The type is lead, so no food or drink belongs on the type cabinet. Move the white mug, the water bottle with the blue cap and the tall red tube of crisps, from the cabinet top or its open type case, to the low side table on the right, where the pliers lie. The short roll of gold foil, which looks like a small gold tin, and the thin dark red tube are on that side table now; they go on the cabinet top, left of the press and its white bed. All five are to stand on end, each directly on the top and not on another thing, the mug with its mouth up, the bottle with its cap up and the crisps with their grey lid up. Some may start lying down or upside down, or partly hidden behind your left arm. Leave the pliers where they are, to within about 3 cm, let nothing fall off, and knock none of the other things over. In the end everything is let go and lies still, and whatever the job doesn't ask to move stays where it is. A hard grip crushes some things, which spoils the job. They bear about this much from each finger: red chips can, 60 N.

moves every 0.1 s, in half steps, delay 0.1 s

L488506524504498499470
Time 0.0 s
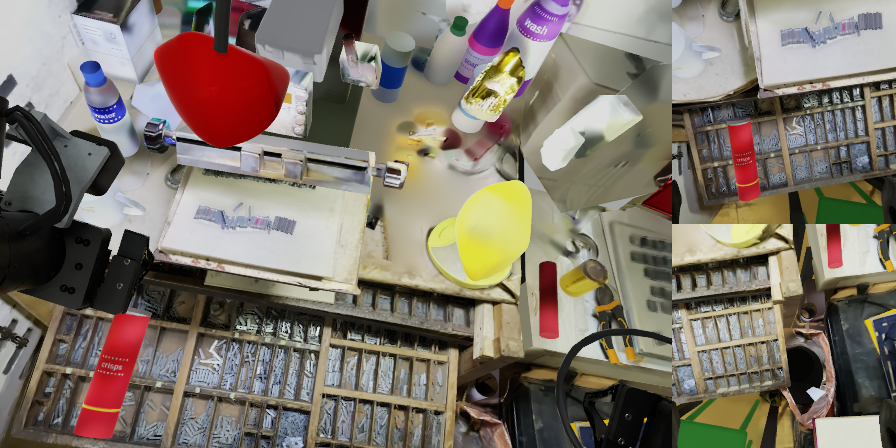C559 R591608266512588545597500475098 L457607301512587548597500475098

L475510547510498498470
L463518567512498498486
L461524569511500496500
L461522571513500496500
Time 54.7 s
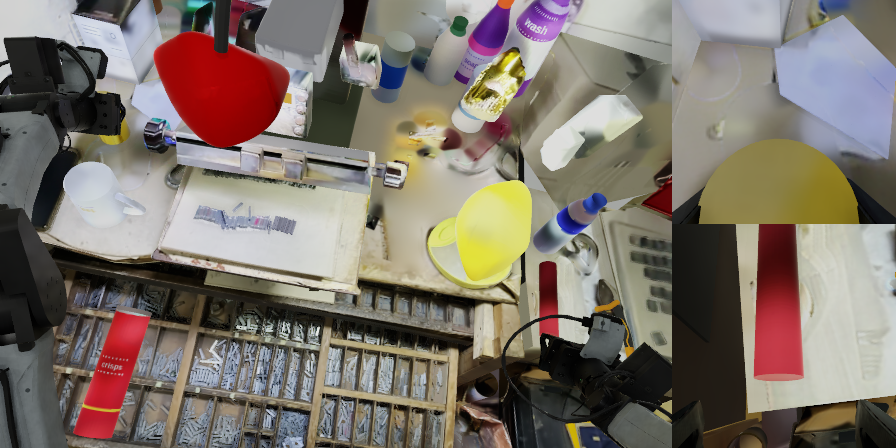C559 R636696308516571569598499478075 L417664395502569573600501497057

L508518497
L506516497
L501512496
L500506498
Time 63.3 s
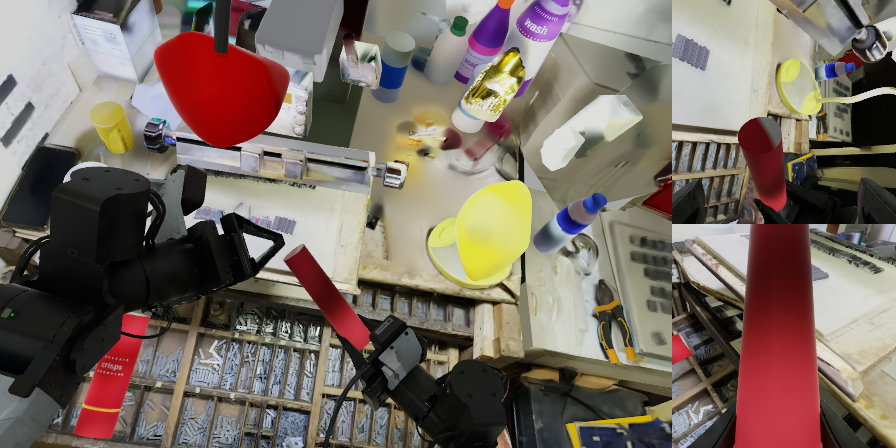C559 R526653298435527571571488570035 L496621310567554551562422500075

R482480511509498503490 L500554498485500505500
R482482511508498501490 L500544498486500502500
R484484513506498501490 L500526498492500501500
R490482510506498501490 L500514498
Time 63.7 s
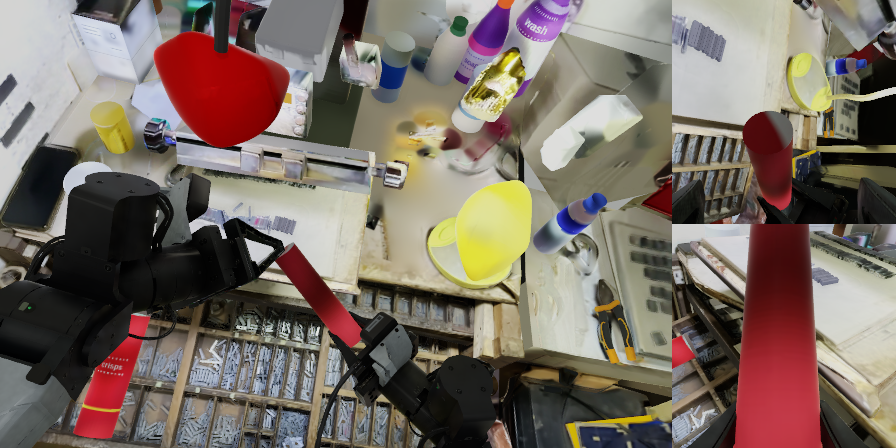C559 R524653299434527570569487571035 L495627310567557548563423504075

R493480509506500501490 L500506500
R495478507506500501490
R495478505506500501490
R497478505506500501490
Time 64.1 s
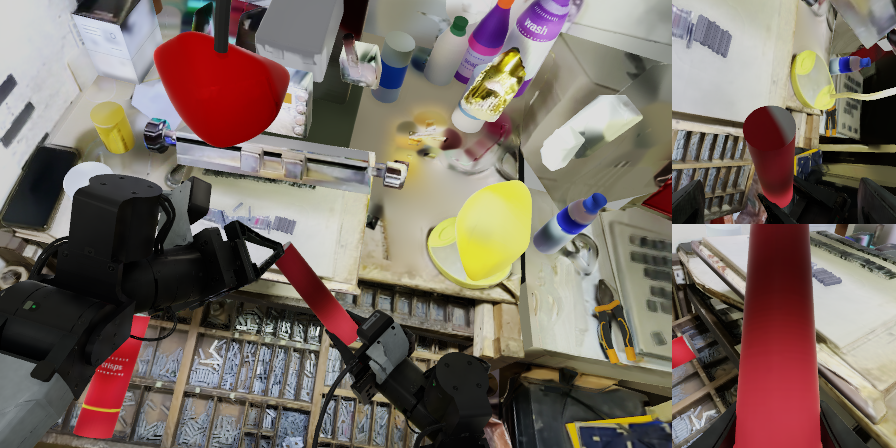C559 R523654299433527569569487571035 L495628310566558547563423505075

R497480505506500501490
R497480505506500501490
R498482502
R500486502
R500488500
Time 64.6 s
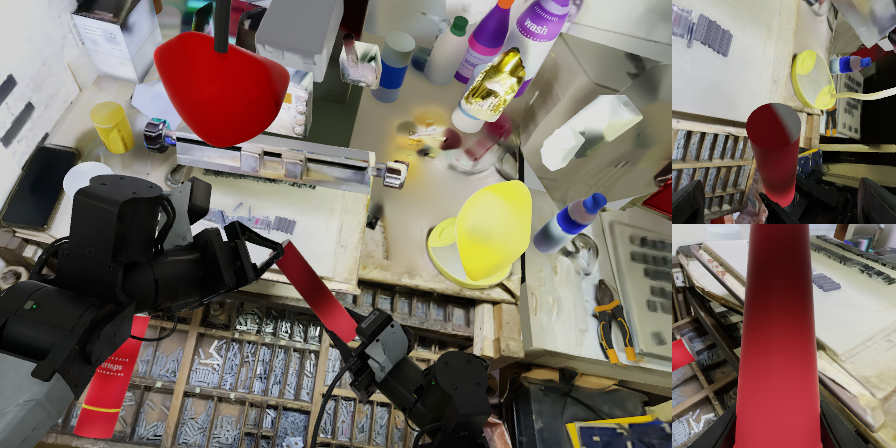C559 R522653300433526570569487571035 L495628310566558547563423505075

R500488500
R500490500
R500492500
R500496500
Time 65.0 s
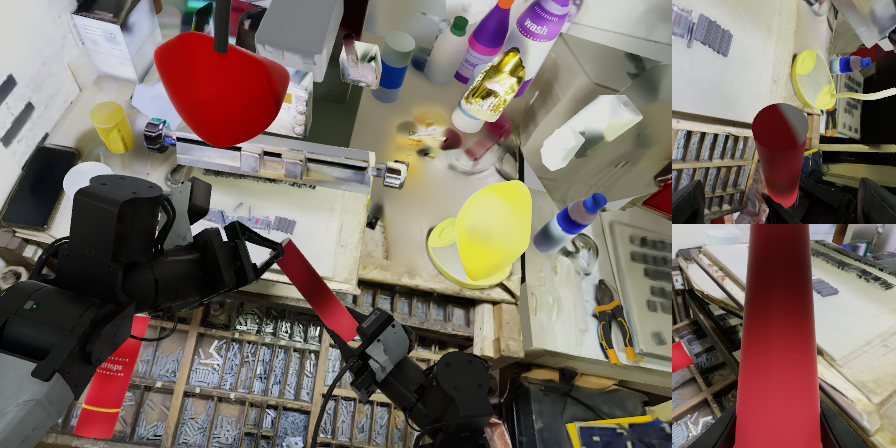C559 R522652300433525570569486571035 L495628310566558547563423505075

hold
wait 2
L520514509
L533526515498500500500
L535534512
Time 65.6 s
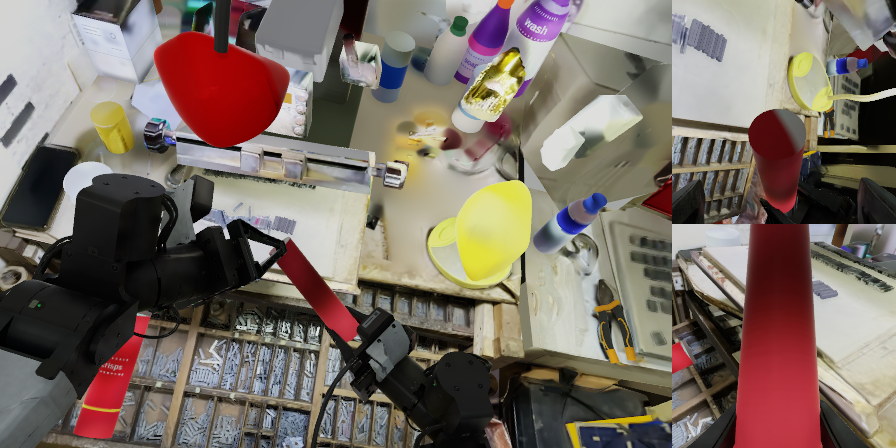C559 R522651300433525570569486571035 L497629311568556547563422504075

L527532514494496503500
L521524517
L519522515
L514520512
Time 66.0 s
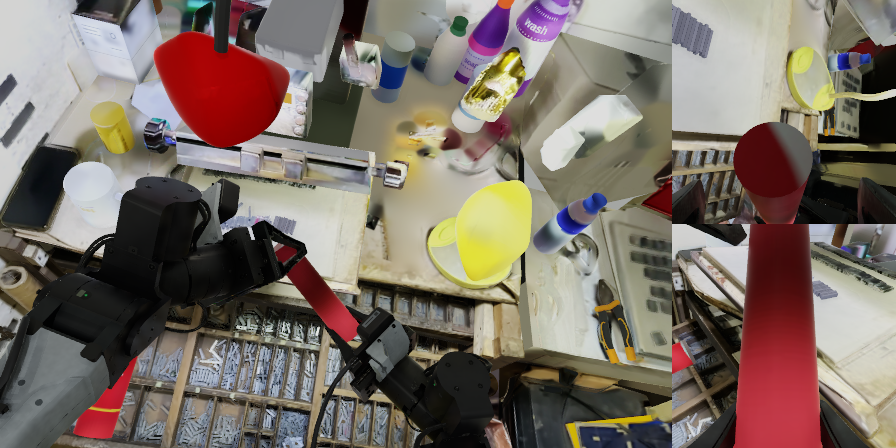C559 R522651300433525570569486571035 L503633313568557546562422504075

L510516510
L508514511
L508512509
L507512507
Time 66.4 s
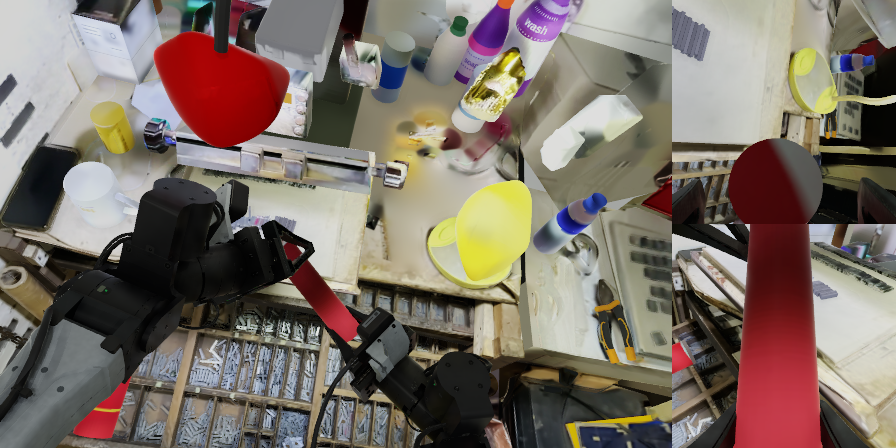C559 R522651300433525570569486571035 L505635315568557546562422505075

L507512507
L505510507
L503510506
L501506504
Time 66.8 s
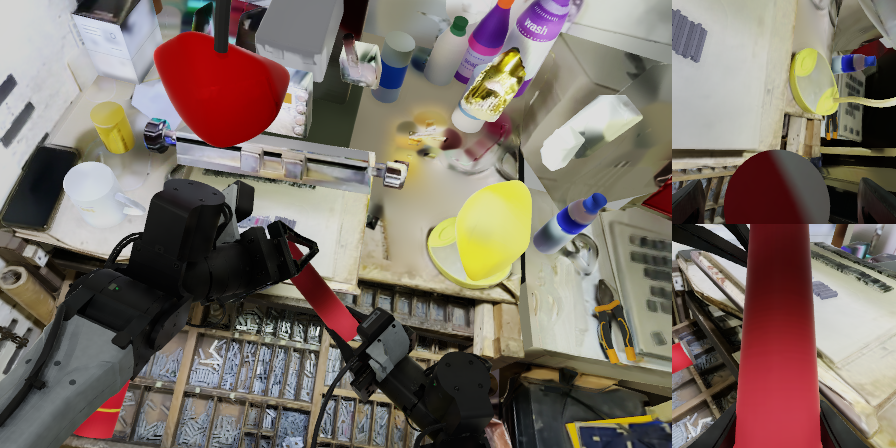C559 R522651300433525570569486571035 L506637316568558546563422505075

L500504502
L500502502500498502493
L500502502500498502493
L500502502500498502486
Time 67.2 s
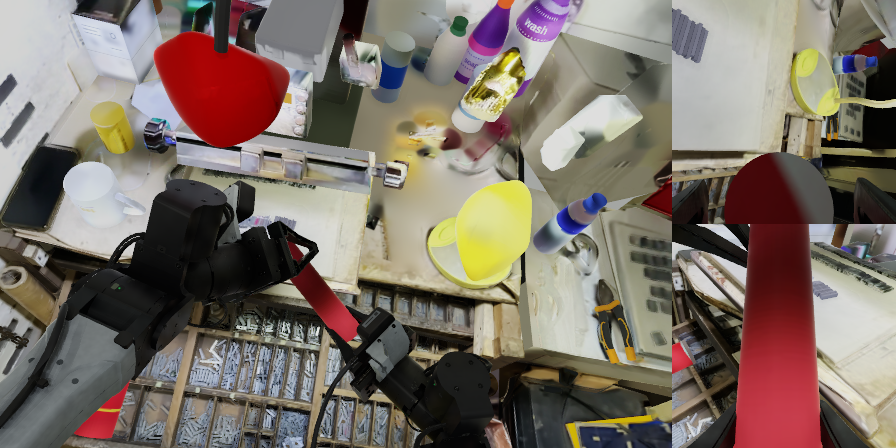C559 R522651300433525570569486571035 L507637316567558546563422506070

L500502502500498500486
L498500502500500500486
L498502500498500500486
L498500500498500500486
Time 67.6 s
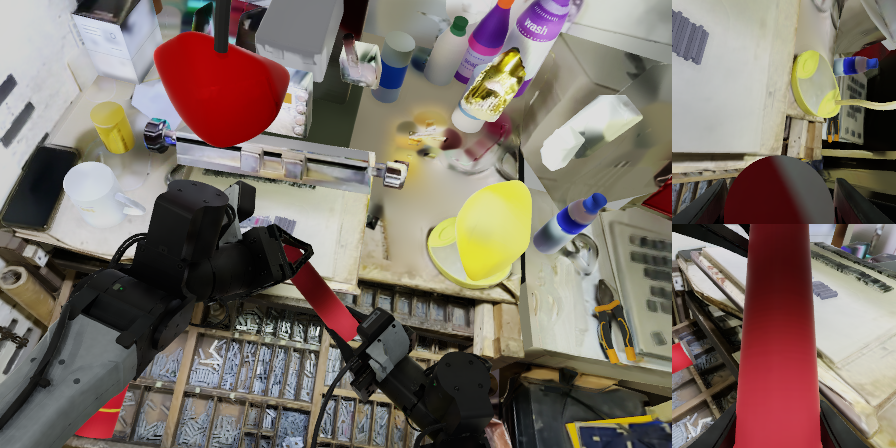C559 R522651300433525570569486571035 L507637316567558546563423506049

L498500500500500500486
L498498500500500500486
L498498500500500500486
L498498500500500500493
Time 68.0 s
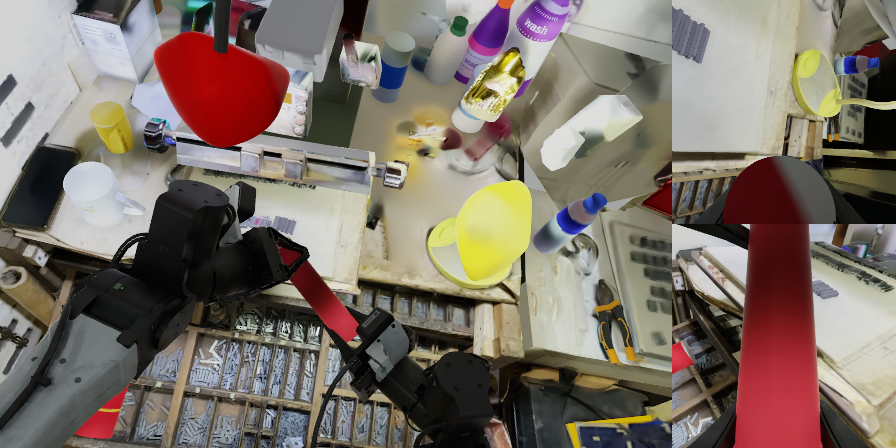C559 R522651300433525570569486571035 L507637316567558546563423506035

L500498500500500500493
L500498500500500500493
hold
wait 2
R500500500500500500539
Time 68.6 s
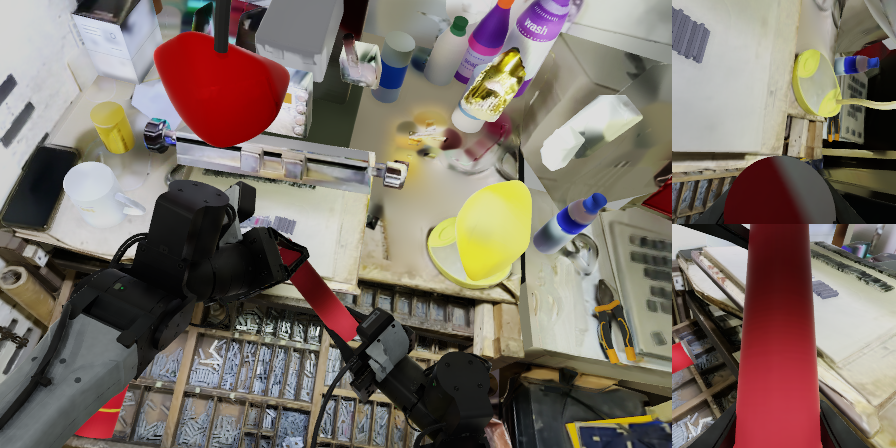C559 R522651300433525570569486571035 L507637316567558546563423506035

R500500500500500500539 L500500500
R517496481498500500523 L501496504
R536496461 L503494504
R553498440494500501500 L486486500504500501490
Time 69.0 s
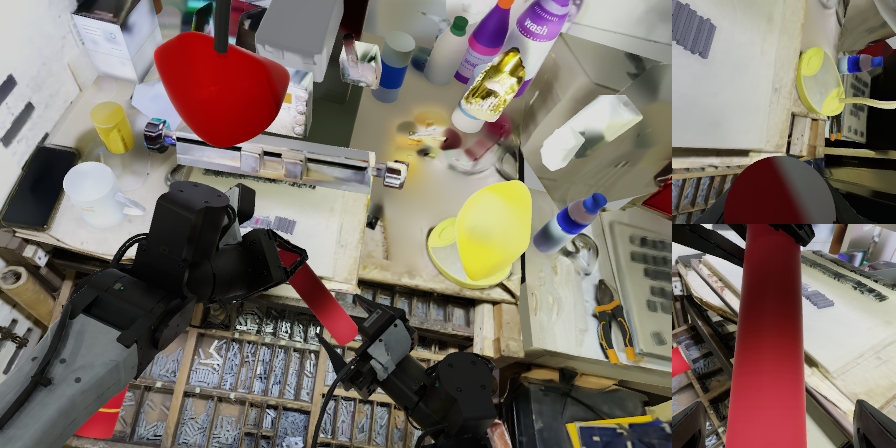C559 R523648300434522571570484570073 L506638315566559545564423507035

R558514425488498502500 L469478499507498503490
R551524420486494500500 L457468497511498504490
R543528430481494507500 L441446498519496505490
R536532439478494514500 L431434498523496506490
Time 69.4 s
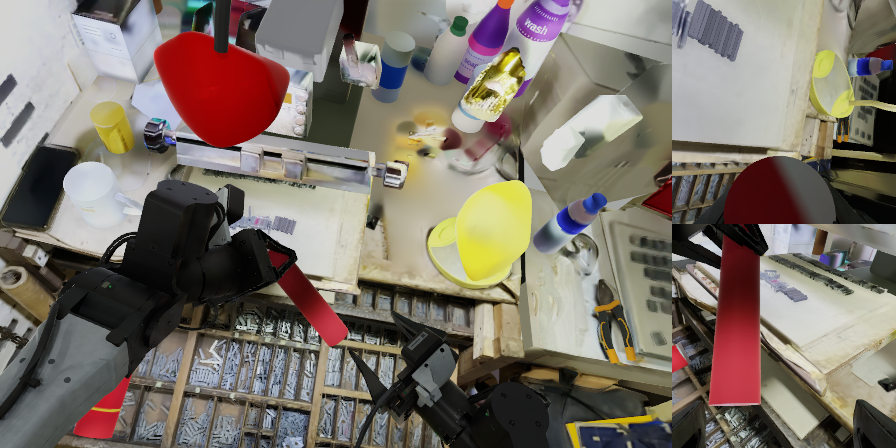C559 R535643292436522574573486567073 L501639315564562546566425510035

R533540444473494521500 L425432501524496510490
R514542453474492517500 L452444502521502507490
R509540458473494521500 L455436508525502506490
R510540462471496523500 L444430507526502508490
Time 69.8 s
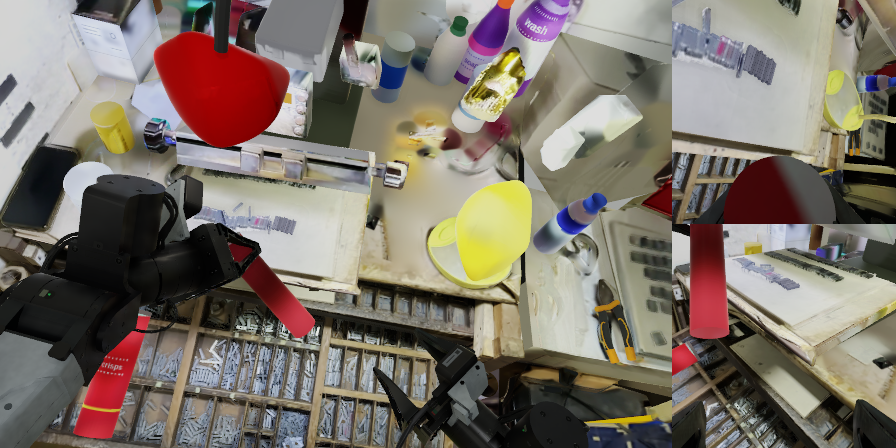C559 R541643287436522573574494567073 L490634315558563552569428509035

R518544462466500528500 L431422510528498509490
R506542466469496523500 L455430508528502507490
R506542466469496523500 L457430509526504510490
R508542466468498526500 L449430509524502510490
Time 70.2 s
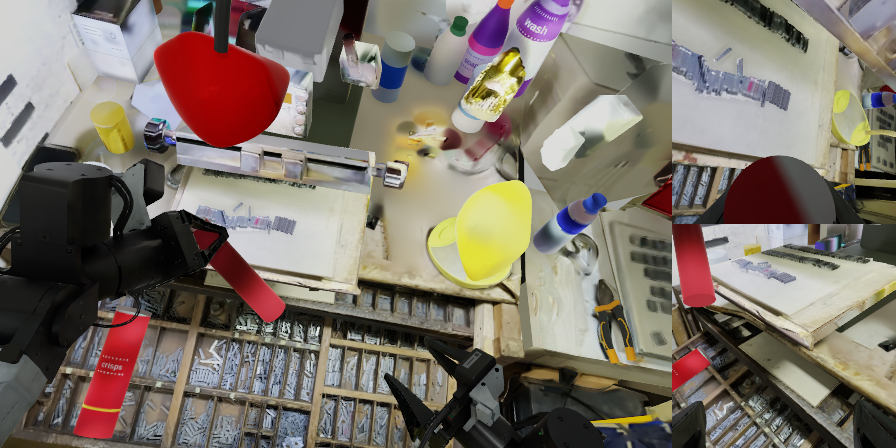C559 R545644285435522573575506565073 L480629317552562559573432507035

R515542467466500528500 L434420517529498513490
R513542467465500530500 L432420520531500515490
R513542467465500532500 L432422520530500519490
R511542470465500534500 L433424522530500519490
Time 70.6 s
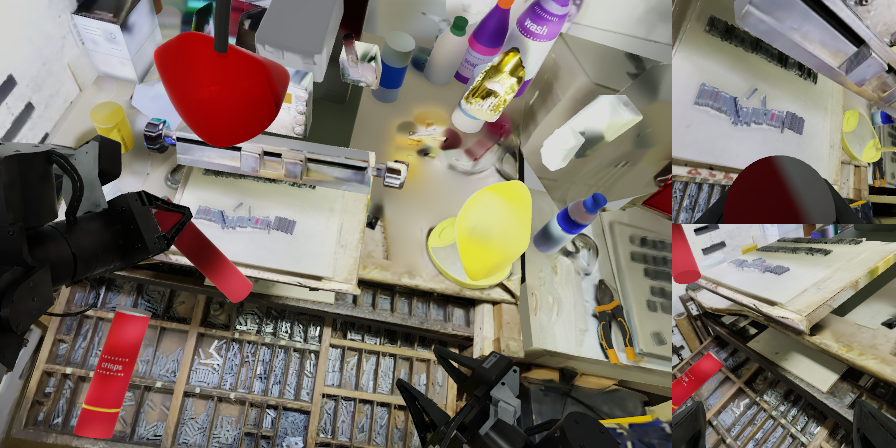C559 R549646284435523573576520562073 L468621320545560566577437505035

R511546470463500535500 L432434530528500522490
R509548468462500537500 L429448536524500524490
R509546470464500537500 L429458538522500525490
R509544470464502537500 L430466542523500527490
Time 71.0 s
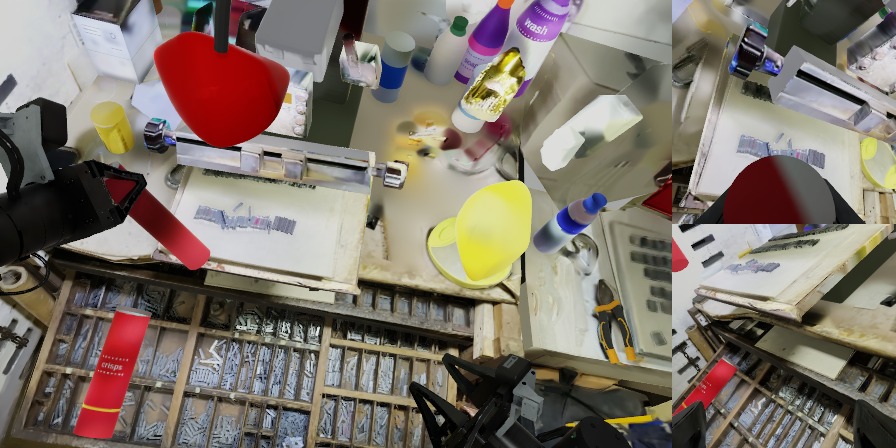C559 R553647282435522573575536556073 L456614326536556574583445501035

R507546470464502537500 L429468547525500526490
R507542470466502536500 L427468551527498528490
R507544470464502537500 L433476558525498528490
R507542470464502539500 L438482563523498527490
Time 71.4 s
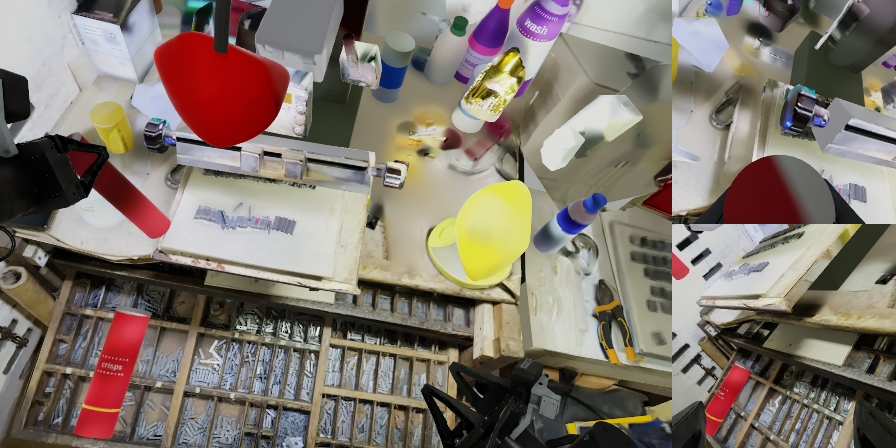C559 R557649280435522573571552548073 L444612334528552581590455498035

R507538472468502538500 L440488567521498527490
R508534474470500536500 L452492573518498523490
R506532475471500535500 L467492579518498521490
R507524481477500532500 L475490581519498519490
